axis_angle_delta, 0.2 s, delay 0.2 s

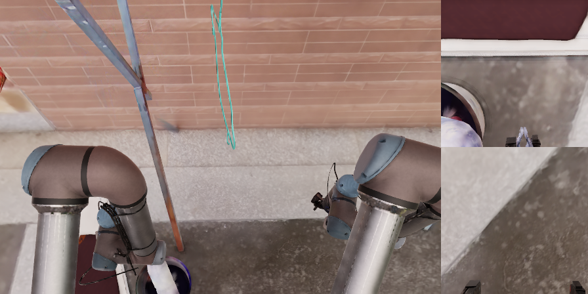R 479 -333 362, -1 0 -100, -74 -68 1, 75. L 393 431 308, 0 0 -100, 94 35 0, 14. Camera 82 73 1631, 49 0 -87, 1 -100 0

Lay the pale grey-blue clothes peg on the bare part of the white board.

right position: 0.0 0.0 0.0; rotation: -0.38 -0.86 0.33 0.1
left position: 5.0 15.0 -6.1; rotation: 0.00 0.00 1.00 13.2; gripper: 0.0
